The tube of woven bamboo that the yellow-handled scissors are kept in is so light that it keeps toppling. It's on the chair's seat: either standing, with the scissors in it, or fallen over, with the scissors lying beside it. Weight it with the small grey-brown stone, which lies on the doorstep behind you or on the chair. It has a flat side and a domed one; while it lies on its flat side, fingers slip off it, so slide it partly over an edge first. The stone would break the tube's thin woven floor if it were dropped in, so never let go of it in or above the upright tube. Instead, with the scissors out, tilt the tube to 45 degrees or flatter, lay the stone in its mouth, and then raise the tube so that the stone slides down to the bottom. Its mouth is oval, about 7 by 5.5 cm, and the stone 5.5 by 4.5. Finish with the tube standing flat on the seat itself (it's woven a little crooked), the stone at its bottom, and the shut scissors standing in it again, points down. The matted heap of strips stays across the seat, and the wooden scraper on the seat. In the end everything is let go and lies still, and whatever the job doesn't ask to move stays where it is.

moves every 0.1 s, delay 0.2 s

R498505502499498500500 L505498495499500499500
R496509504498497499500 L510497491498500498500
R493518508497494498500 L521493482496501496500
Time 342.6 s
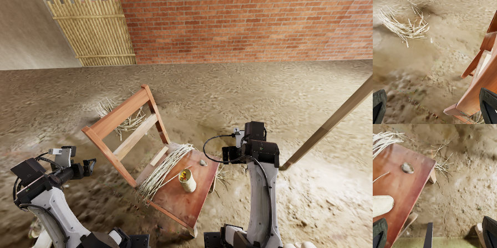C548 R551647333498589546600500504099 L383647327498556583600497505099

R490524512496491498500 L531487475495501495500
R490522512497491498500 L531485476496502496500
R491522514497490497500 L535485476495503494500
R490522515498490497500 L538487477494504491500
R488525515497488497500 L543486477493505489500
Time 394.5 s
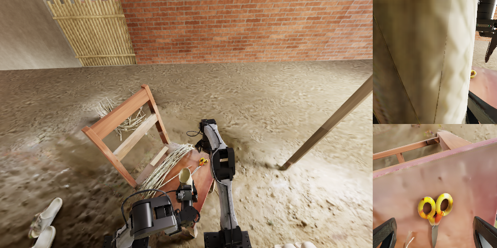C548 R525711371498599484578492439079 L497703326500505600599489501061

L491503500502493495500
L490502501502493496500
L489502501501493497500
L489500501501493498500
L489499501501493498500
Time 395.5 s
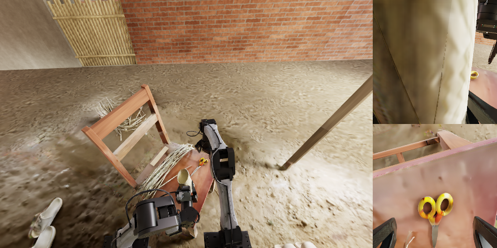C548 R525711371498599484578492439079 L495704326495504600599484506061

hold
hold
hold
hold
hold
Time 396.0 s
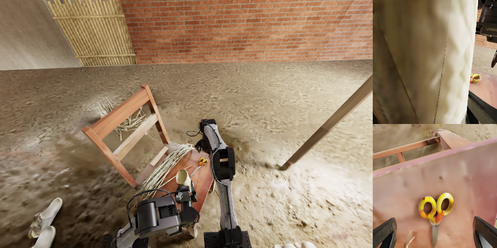C548 R525711371498599484578492439079 L495704326494503600598483507061

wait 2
R499504497 L501502500
R498508494501501501500 L501504500
R497513492501502502495 L501506500
R495510494505503503495 L502508500
R494503502509503504493 L502507500
R493500506510502503493 L503506500
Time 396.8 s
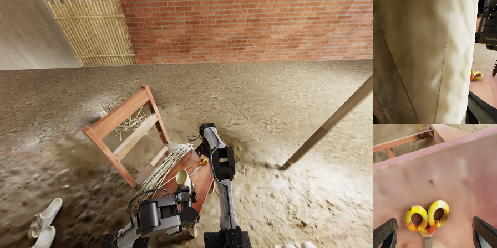C548 R525720365498597477578487438075 L495706326494503600599485507061

R494499510509501502495 L502502500500501499514
R495501509507501502500 L502502500499501500510
R495501508506500501500 L502502500499501501524
R496501506505500501500 L502502500499501501518
R497500505504500500495 L502502500499501501519
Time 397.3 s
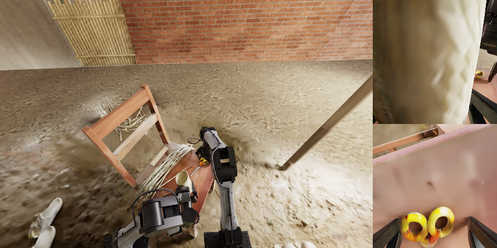C548 R524722365494598483577493436069 L495707326493503600598484507085

R497500505503500500495 L502502500499501501509
R497500506503500500493 L503500495499503501505
R496500506503500500493 L504497490500505500500
R497500505503499500493 L504492480500508500500
R497500505503499501493 L504488474500509500500
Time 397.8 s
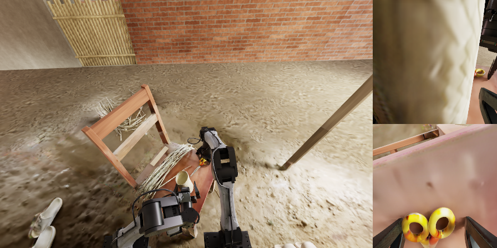C548 R524722365495599484576493435059 L495708325495504600599485506098

R497500504502499501493 L503486479500507498500
R497500504502499501493 L502485482501506498500
R498500503502499500493 L499490485500505499500
R498500503501499500495 L498492485500505500500
R498500502501499500495 L500490486500505499500
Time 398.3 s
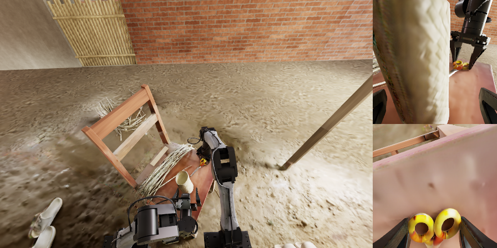C548 R524722366495599484576494435051 L497705317505504600599486496098

R498500502501499500506 L500491489500504499500
R498500502 L498493490500503499500
R498500502 L498494491500503499500
R498500502 L498494490500504499500
R498500502 L498494491500503499500
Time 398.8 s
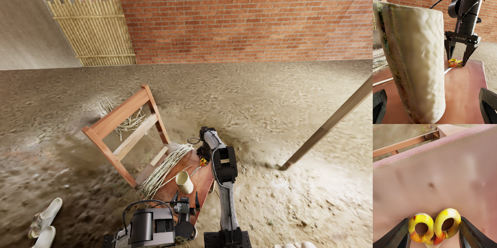C548 R524722366495599484576494436051 L497703312511504599599487490098

R498500502 L499494494
L499494496
L498495498
L498496498
L498496499
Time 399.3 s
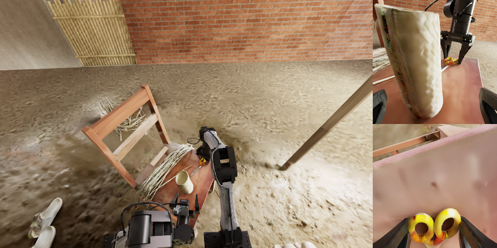C548 R524722366496599485577494436051 L497702310513504599598486487098

L498497499
L498497499
L499498499
hold
hold
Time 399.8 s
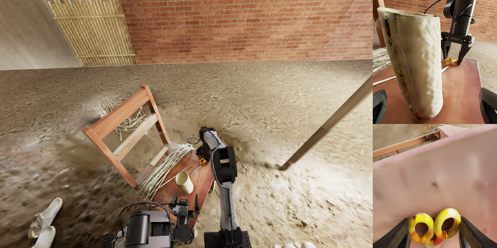C548 R524722366496599485577494436051 L497702310514504599598486487098

hold
hold
R502500499
R503500498
R504500497
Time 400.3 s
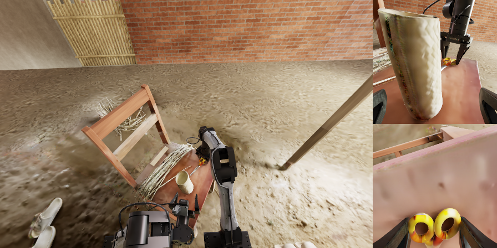C548 R523722367495599487577496436051 L497702310514504599598486487098

R504500496
R504496497
R504492498
R505481500500500500500
R505471500501499500500
R506460498504495500500
R508449497508491500500
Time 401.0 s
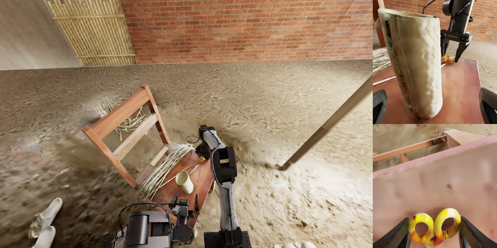C548 R522719370494599490578499437051 L497702310514504599598486487098

R508437495514487500500
R507427496519485501500
R506427492521483500500
R504433492522482500500
R502441488522482499500
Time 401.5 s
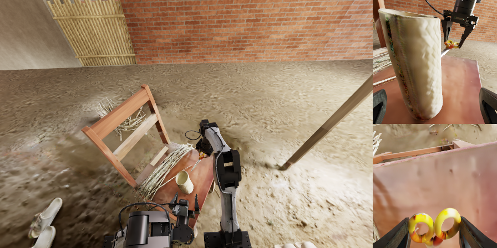C548 R522701370491599506585510449051 L497702310513504599598486487098

R500444487522482499500
R497444484523482499500
R493443484525481499500
R489444481525481500500
R487446480525481500500
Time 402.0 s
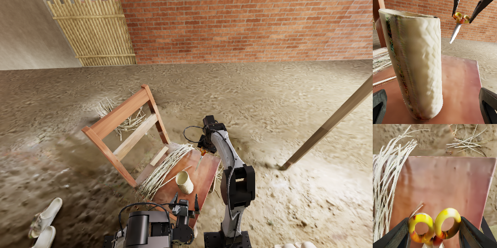C548 R522681364487595529593521471051 L497702310513504599598486487098

R486448479526481501500
R484450477526481501500
R482451476526481501500
R480451476526481502500
R479453475526481502500
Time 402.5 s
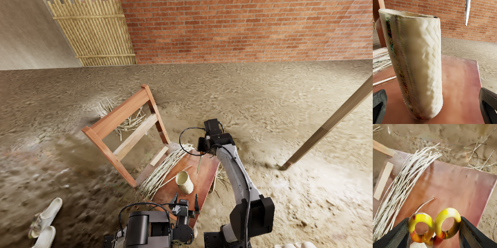C548 R517664355478583550597526499051 L497702310513504599598486487098

R478456474526481502500
R477458474526481502500
R476459474527481502500
R476460475527481502500
R476462476528482503500
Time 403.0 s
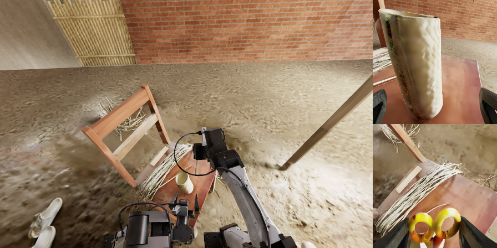C548 R509650344463567564593524529051 L497702310513504599598486487098

R476464477528482503500
R475466478528482503500
R476467481527483503500
R477469483526484504500
R479472485525485504500
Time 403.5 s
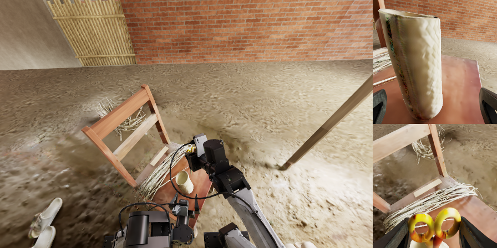C548 R499643334446548569582514555051 L497702310513504599598486487098

R480474486524486504500
R482478487522488504500
R484482488521489504500
R488488489517492504500
R492490490514495504500
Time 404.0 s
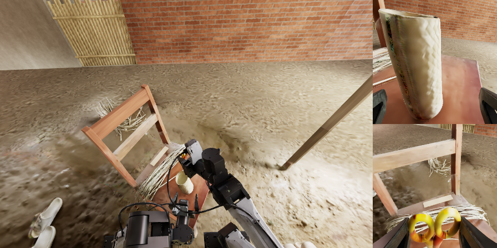C548 R492641329434534567572503570051 L497702310513504599598486487098

R495490492511497504500
R497489494510498505500
R500490495509500504500
R500492495508500504500
R500493495507500504500
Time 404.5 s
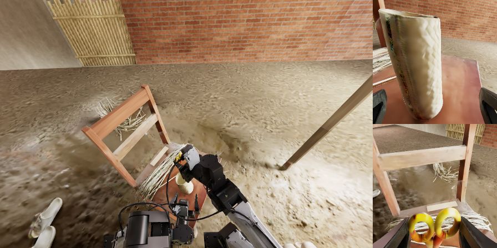C548 R488643327429529565567499574051 L497702310513504599598486487098

R502492497507501504500
R502491498506501503500
R502489498506502503500
R502488498506501503500
R503488498506501503500
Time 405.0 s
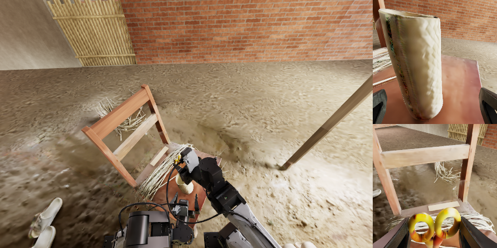C548 R488645326429528564567498574051 L497702310513504599598486487098

R504488498506502503500
R504488498506502503500
R504488498506501503500
R503490499505501503500
R501493500503501502500
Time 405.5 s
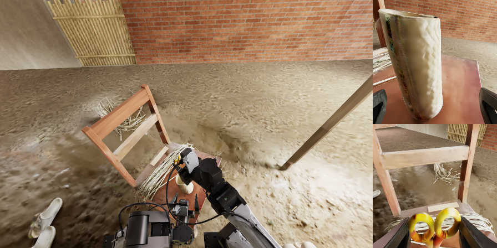C548 R488644325429526566567497574051 L497702310513504599598486487098

R501498501
hold
hold
hold
hold
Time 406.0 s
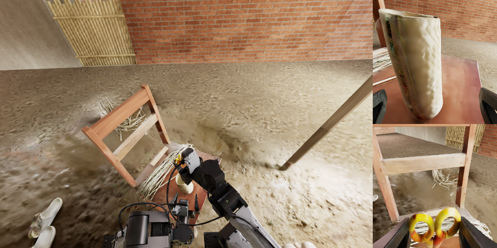C548 R488642325429523567568496573051 L497702310513504599598486487098

hold
R500505500
R500510500
R501519500
R502525499
R502531500
R503533500
R502532501502499502500
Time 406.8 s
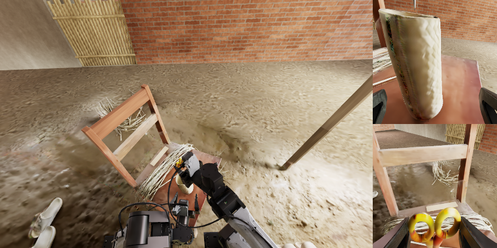C548 R489654325430526566568497573051 L497702310513504599598486487098

R503530502503499503500
R502527502504499503500
R501525501505499503500
R500512501505499503500
R499508502505499503500
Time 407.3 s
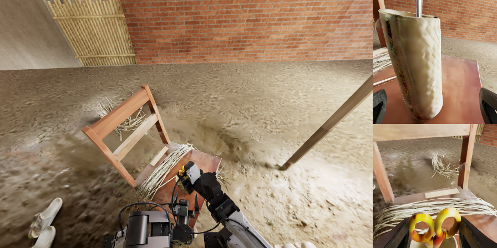C548 R491671324431528566569497573051 L497702310513504599598486487098

R499506503504499503500
R500511502503499502500
R500513502
R500510501
R500506502
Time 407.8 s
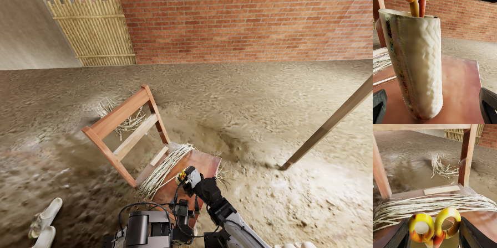C548 R491678324430525567569496573051 L497702310513504599598486487098

R500505501
R500505502
R499506501
R500507501
R500505501500498501520
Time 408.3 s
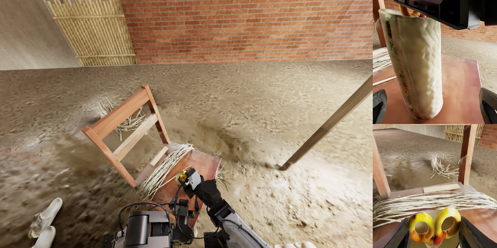C548 R491681324430524567569496573051 L497702310513504599598486487098

R500503501500498501520
R499501501500499500512
R499503499
R499504499
R500504500
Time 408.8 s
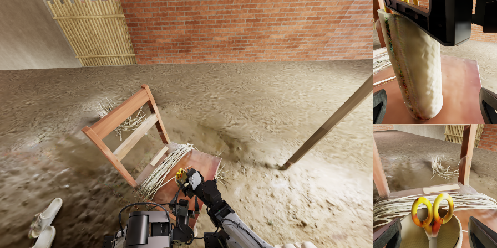C548 R492681325430522568569496573070 L497702310513504599598486487098

R500504500
R500504500
R499503499
hold
hold
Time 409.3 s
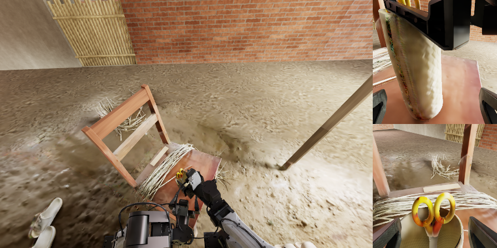C548 R491682324429523567568496573070 L497702310513504599598486487098

hold
R501496499502499501500
R502490498503500502500
R504478497507500505500
R506466495511501507500
R508461494513501508500
R509460493513502509500
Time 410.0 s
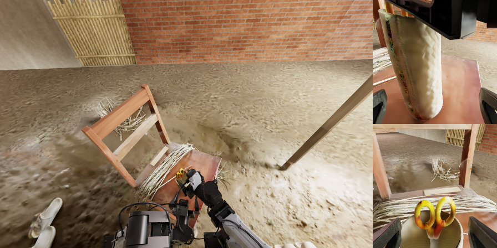C548 R492677323428516568568494573070 L497702310513504599598486487098

R508469495510502507500
R507476496507502505500
R505487499504501503500
R504493501
R503496501
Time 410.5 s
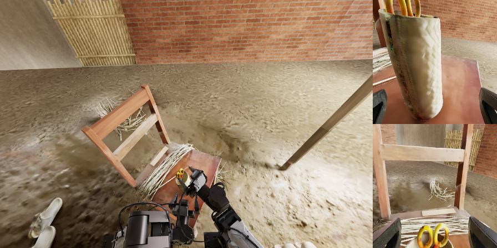C548 R494665321428501569569490572070 L497702310513504599598486487098

R502496500
R501496501
R501497501
R501497501
R502496501
R501497501
R501498500
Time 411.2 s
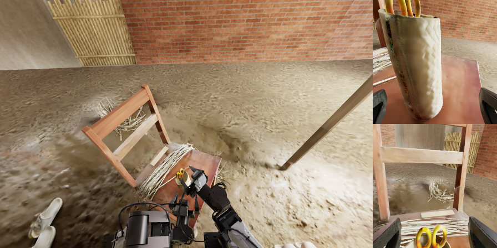C548 R495665321428500569569490572070 L497702310513504599598486487098

R500498500
R500498500
hold
hold
hold
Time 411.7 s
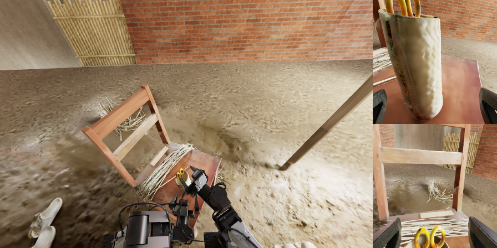C548 R495665322428500570569490571070 L497702310513504599598486487098

hold
hold
hold
hold
hold
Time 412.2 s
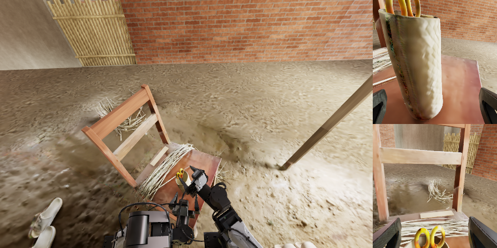C548 R495665321428500570569490571070 L497702310513504599598486487098

hold
hold
hold
hold
hold
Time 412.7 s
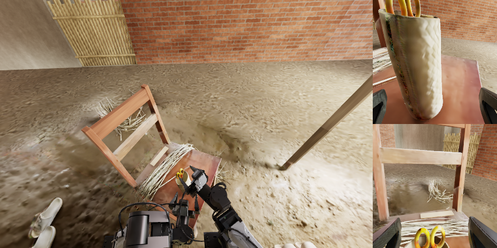C548 R495665321428500570569490571070 L497702310513504599598486487098

done
